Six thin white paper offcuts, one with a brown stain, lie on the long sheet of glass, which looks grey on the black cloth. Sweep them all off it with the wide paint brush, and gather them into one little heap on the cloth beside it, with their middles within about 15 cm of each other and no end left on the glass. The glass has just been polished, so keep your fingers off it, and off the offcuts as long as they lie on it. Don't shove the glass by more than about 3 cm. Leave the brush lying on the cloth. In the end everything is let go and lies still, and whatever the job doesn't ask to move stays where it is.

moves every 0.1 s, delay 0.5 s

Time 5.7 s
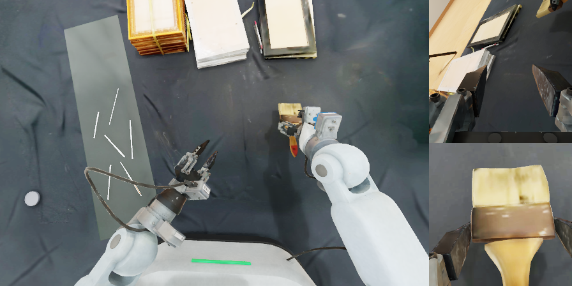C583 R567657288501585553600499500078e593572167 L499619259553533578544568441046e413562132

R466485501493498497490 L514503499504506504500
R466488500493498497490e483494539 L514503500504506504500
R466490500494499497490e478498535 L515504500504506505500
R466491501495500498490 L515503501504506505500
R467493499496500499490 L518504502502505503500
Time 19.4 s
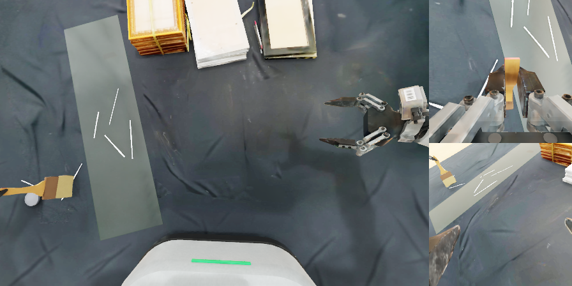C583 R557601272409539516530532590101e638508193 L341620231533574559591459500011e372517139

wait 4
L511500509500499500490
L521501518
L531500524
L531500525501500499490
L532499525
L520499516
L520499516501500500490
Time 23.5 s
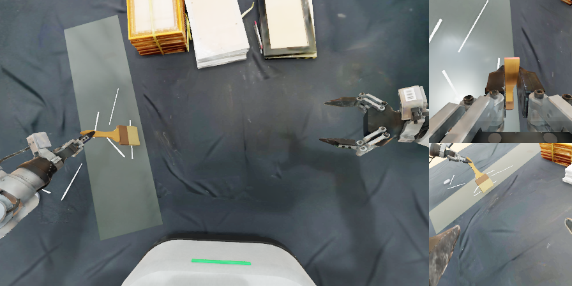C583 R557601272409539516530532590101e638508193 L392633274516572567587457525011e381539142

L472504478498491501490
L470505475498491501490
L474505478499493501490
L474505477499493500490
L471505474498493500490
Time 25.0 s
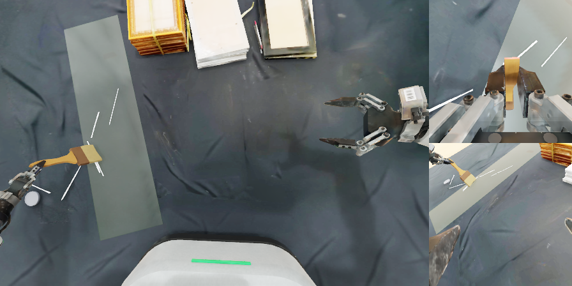C583 R557601272409539516530532590101e638508193 L353633249491572568571457555011e389534124

L474507476
L470506473498500501490
L468505473498501501490
L473505477
L473505478498502501490
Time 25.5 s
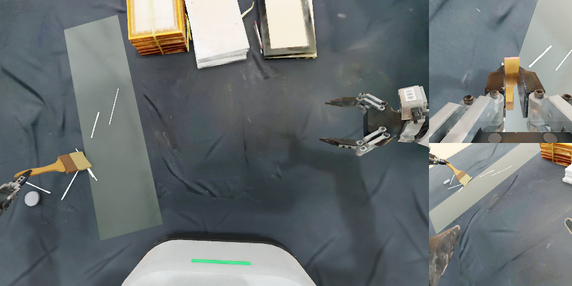C583 R557601272409539516530532590101e638508193 L342634241490572569571456556011e387531124

L470505477498504500490
L471506478498502501490
L472506480498503501490e493503512
L470506479498505500490
L470505480498502501490
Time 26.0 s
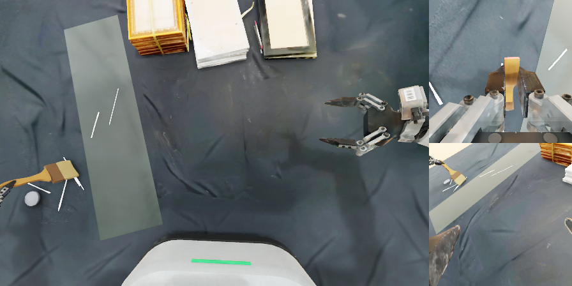C583 R557601272409539516530532590101e638508193 L329634233492572569572457554011e384529126

L478505483498501501490
L486505488498502501490
L489494490
L494483492
L507466501
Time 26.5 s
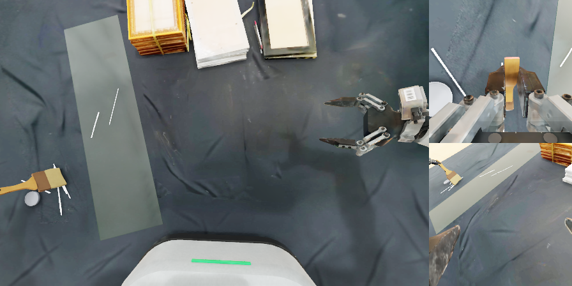C583 R557601272409539516530532590101e638508193 L315634226496572569576457549011e379528133

L517454512
L516469511
L507489505
hold
hold
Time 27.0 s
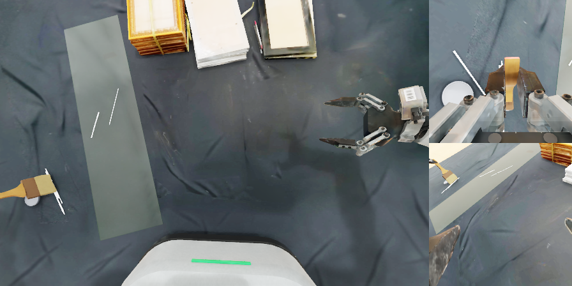C583 R557601272409539516530532590101e638508193 L311628223496574567577459550011e378524133

hold
L507501510
L515501522
L522499533501500499490
L524499535
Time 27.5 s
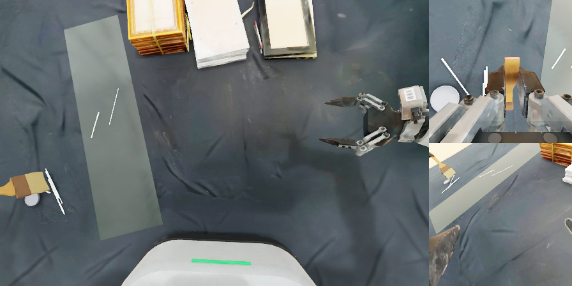C583 R557601272409539516530532590101e638508193 L316620226497573568577459548011e379518128

L524500534501499499490
L516500521
L517500522
L518502526500499500490
L524500534
L517498523e496500506
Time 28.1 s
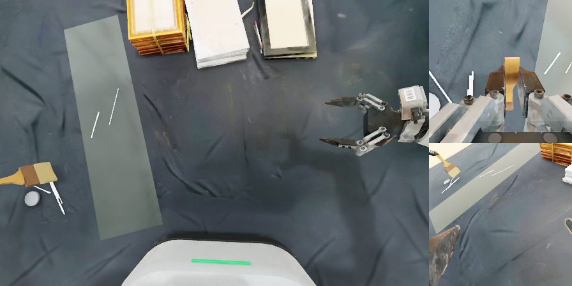C583 R557601272409539516530532590101e638508193 L324621237495574567576459551011e379520128

L515499521501499500490e496500506
L517502525
L526501534500500499490
L516498524
L515498523501500500490
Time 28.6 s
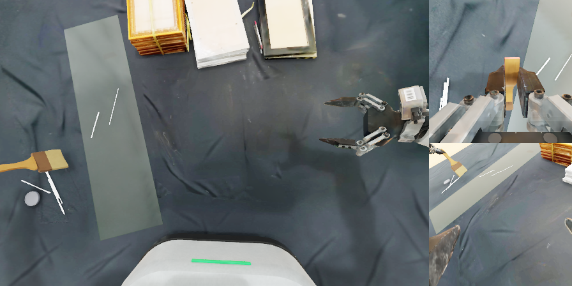C583 R557601272409539516530532590101e638508193 L332621249495573568575458551011e379524130

L517501526501498500490
L525499534501498500490
L516498522
L516498523501500500490
L517500528501498500490
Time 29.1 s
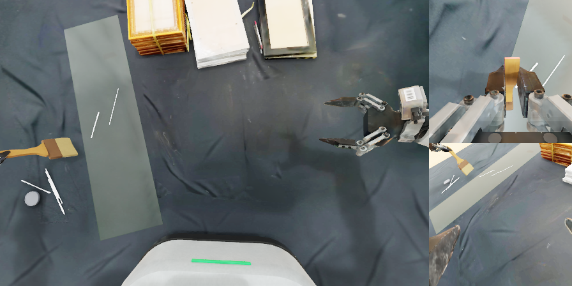C583 R557601272409539516530532590101e638508193 L339622258492574566574459554011e378527134

L524498535502498499490
L516498522
L515499522501499500490
L517501526500497500490
L524499534501498499490
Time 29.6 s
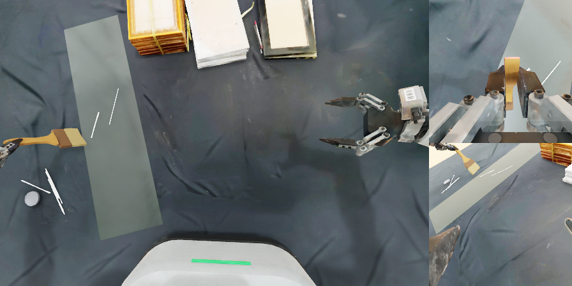C583 R557601272409539516530532590101e638508193 L348623271489574566572459557011e378532139

L515498523
L515499522501498500490
L517501526500496501490
L525499534501497500490
L515497523
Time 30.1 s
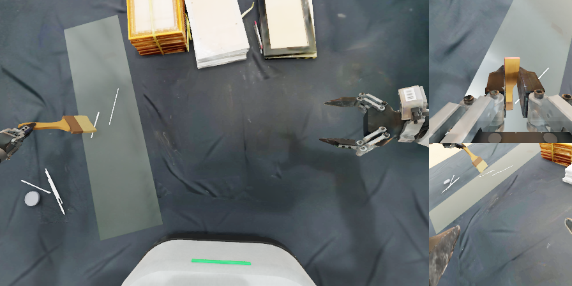C583 R557601272409539516530532590101e638508193 L357623283487574566569459560011e379540147

L514498523501498500490
L516501527500496500490
L523500534501497499490
L521500534501496500490e519526529
L520501533501494500490e522527530
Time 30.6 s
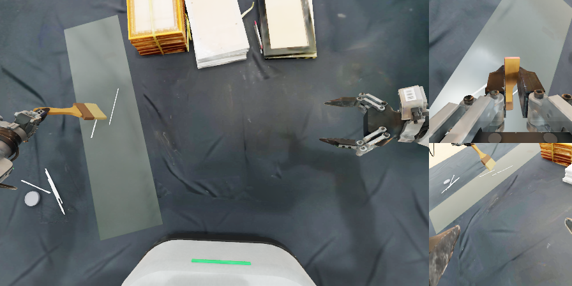C583 R557601272409539516530532590101e638508193 L366623294484574566566458562011e383548156

L522501534501494500490
L512499521
L513501521501499500490
L514506525500497500490
L521507532
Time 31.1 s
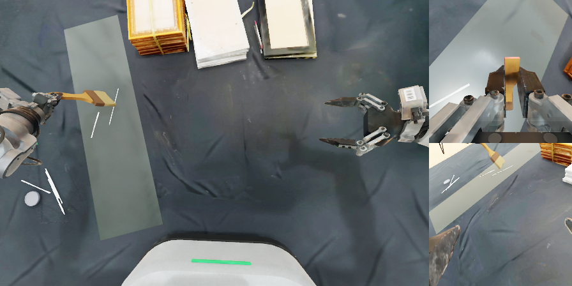C583 R557601272409539516530532590101e638508193 L375625307478574564560459568011e389558167

L514512524
L506519514
L498521500
L494517493e505504496
L487509485e499500487
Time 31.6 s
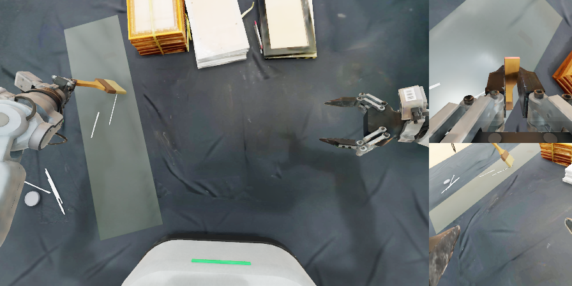C583 R557601272409539516530532590101e638508193 L384627319476574563557458571011e397565178

L482507476
L477506469
L476506466
L482506473
L482506473
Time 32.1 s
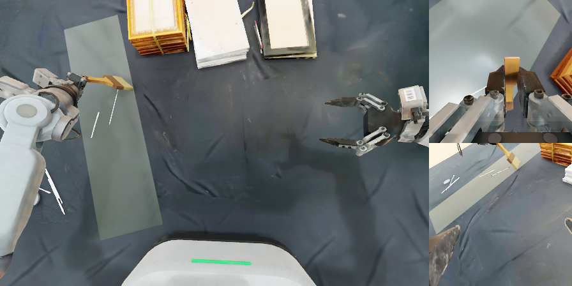C583 R557601272409539516530532590101e638508193 L384633321476572565557457570011e400567181

L480506469498499500490
L481506472
L482506472
L480506468
L481506472
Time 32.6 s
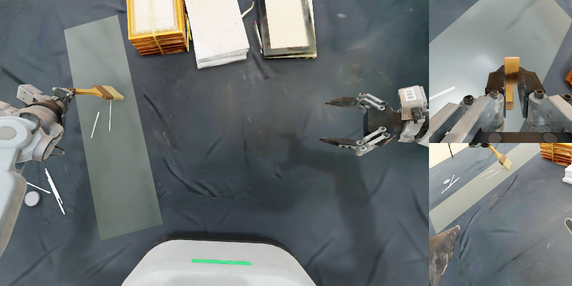C583 R557601272409539516530532590101e638508193 L374633309476572565557457570011e395563171

L482506472e499494480
L480506468499499501490e499492477
L482506472
L482506471
L480505468
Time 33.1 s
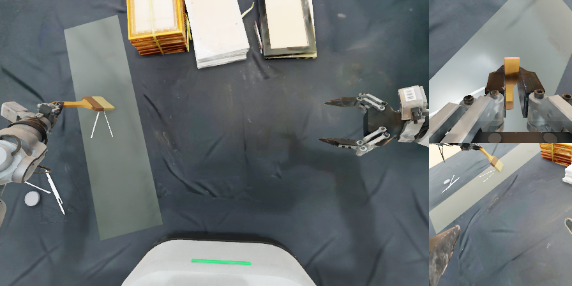C583 R557601272409539516530532590101e638508193 L364633298475573564556457571011e391558161

L482505471
L482505472498499500490
L480505468
L483506472
L482506471
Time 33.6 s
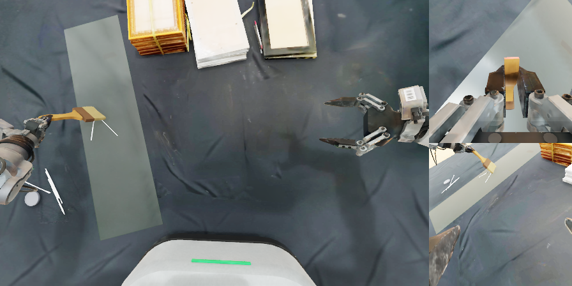C583 R557601272409539516530532590101e638508193 L354633285474572564556457571011e389554151

L479505467498499500490
L481506470497498501490e503494486
L484506474e504496488
L485507474
L482508471
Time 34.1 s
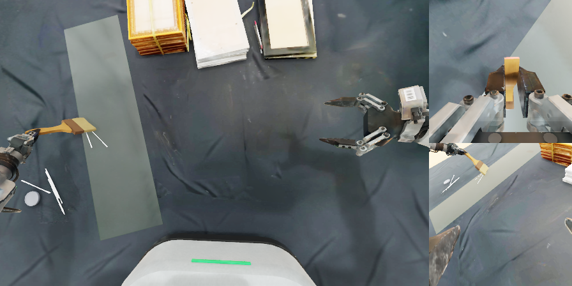C583 R557601272409539516530532590101e638508193 L346633274474572564555456571011e387548143

L482508470
L480508466
L478507463498499500490
L483506471
L482506470
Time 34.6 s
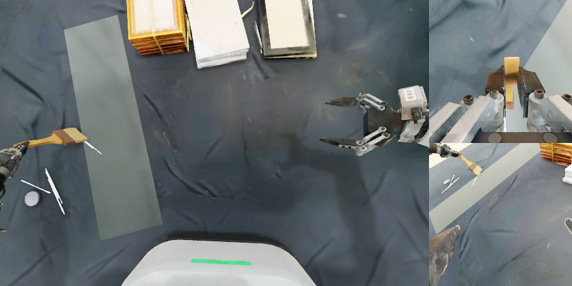C583 R557601272409539516530532590101e638508193 L338633264473572564555457572011e387544137

L481506466
L482506469
L482505469
L480505465498499500490e504495491
L481506469498498500490e504497493
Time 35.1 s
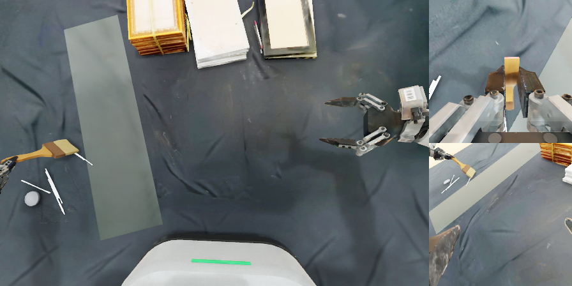C583 R557601272409539516530532590101e638508193 L329634252473572564555457572011e387540132

L482506469
L481505466
L482505468
L484505473
L486505475
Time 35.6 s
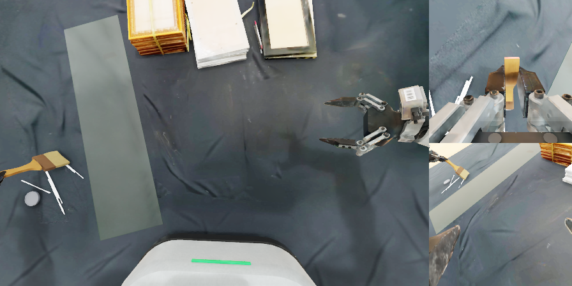C583 R557601272409539516530532590101e638508193 L319634239472572564554457572011e387536128

L490494480
L495483487
L504466505
L511453519
L510467518
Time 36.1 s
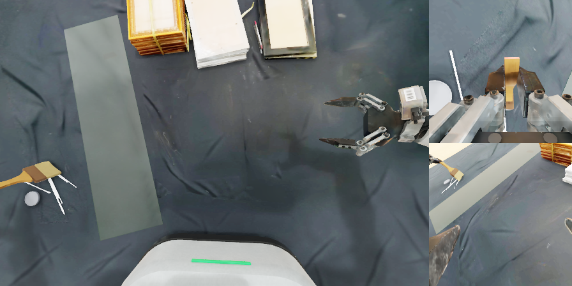C583 R557601272409539516530532590101e638508193 L312634228473572564553456572011e387533125

L505488509
hold
hold
hold
L514499502498499498490
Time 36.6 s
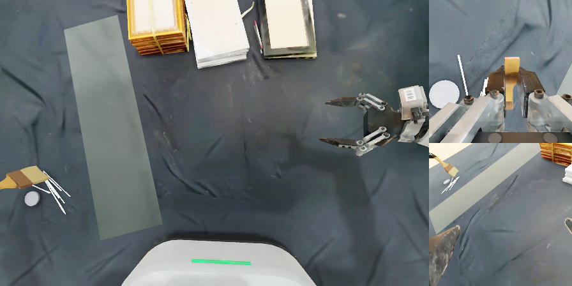C583 R557601272409539516530532590101e638508193 L313620229472573562553458573011e388527120

L528497506497497495490
L537493513498497493490
L537493514499497493490
L537494512498497493490
L525495509499498496490e499494498
L525494511499498496490e497494500
L531499508496497493490
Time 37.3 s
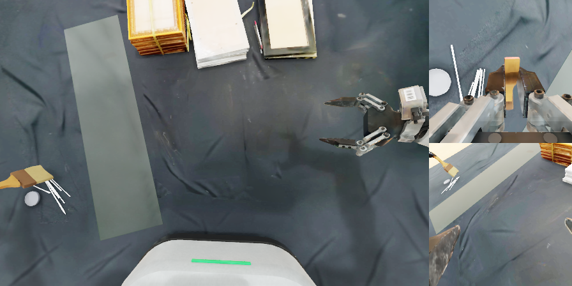C583 R557601272409539516530532590101e638508193 L322620229474578557547458578011e389526118

L538498512497497492490
L525497510499498495490
L526498510499498495490
L531500509497495493490
L538499513497496491490
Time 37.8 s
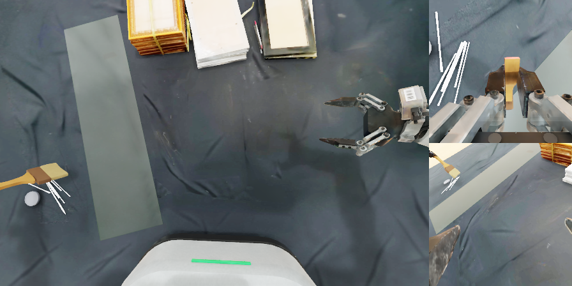C583 R557601272409539516530532590101e638508193 L336619232479583551536458583011e391526116

L525497511499498494490
L524498510499497495490
L531501509497495492490
L539500513497496491490
L523499510498498495490
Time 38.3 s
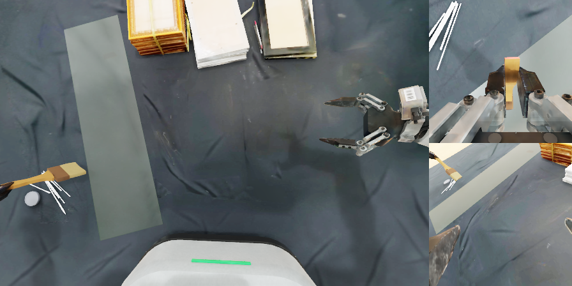C583 R557601272409539516530532590101e638508193 L352620235487589544524460588011e391528118

L525500510498497494490
L530502509497495491490
L538501513497495490490
L522500509498497495490
L523501509498498494490
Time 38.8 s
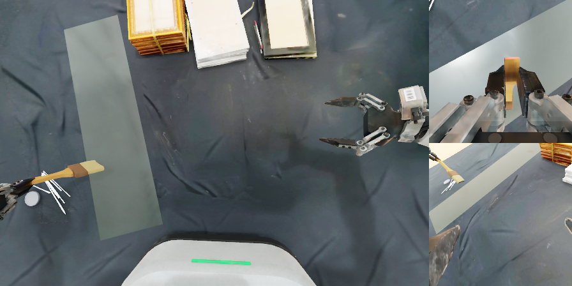C583 R557601272409539516530532590101e638508193 L365620238494592539514462592011e390531121

L530504508496495491490
L534504511496494490490
L535503512496494490490
L536504512496495490490e506523516
L533504511497495490490e508524515
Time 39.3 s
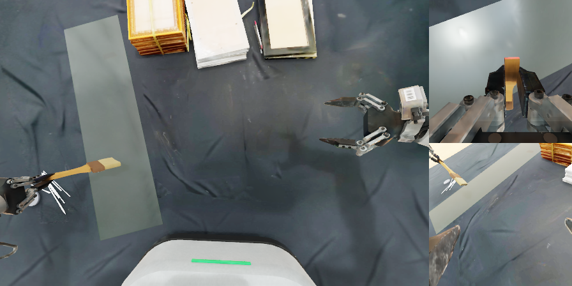C583 R557601272409539516530532590101e638508193 L379622240504595532500468595011e388536126

L534505511497494489490
L533506510496493489490
L531506509496494490490
L531507509496494490490
L533508510495494489490e513523516
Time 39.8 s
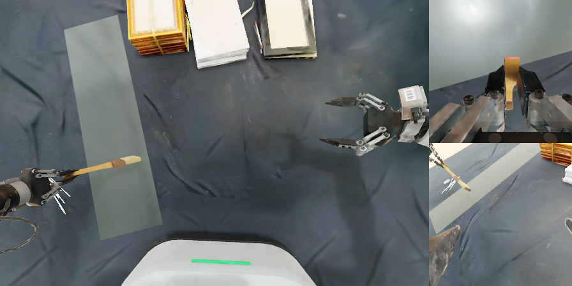C583 R557601272409539516530532590101e638508193 L397625243519595525485478596011e389544134

L530507509496495490490e515522514
L530507510496494490490
L532509509495493489490
L529508508496494490490
L528509508496494490490
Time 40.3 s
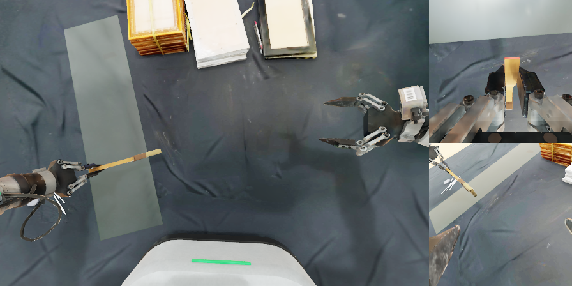C583 R557601272409539516530532590101e638508193 L413629246534592519470492595011e393553141

L531510509495493489490e523521513
L527509508496494490490e523520511
L527510509496494490490
L530511509495493488490
L527510506495494490490
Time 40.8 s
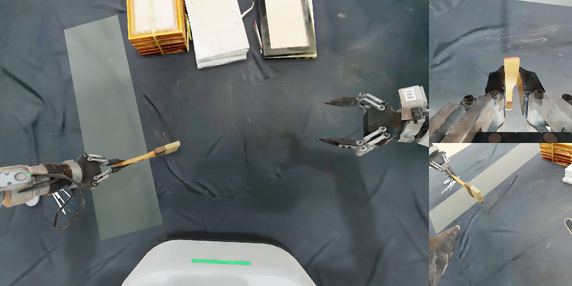C583 R557601272409539516530532590101e638508193 L429634249548586516459506591011e401562147

L525512506495494490490e526515510
L530513508495493488490e532517512
L524511508496494490490
L522512508496494491490
L526515509495492489490
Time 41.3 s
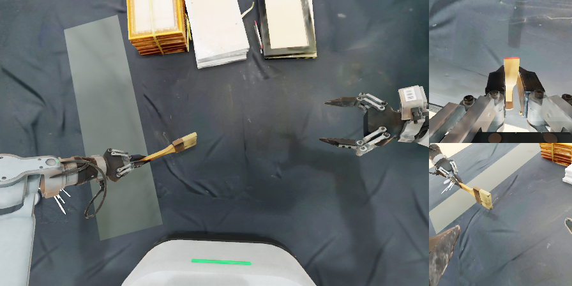C583 R557601272409539516530532590101e638508193 L444639251562577515452522585011e411570152

L523514506495494490490
L521516505495494490490e523509513
L525519508495492488490e528510516
L521516505495494490490
L514517505496496493490
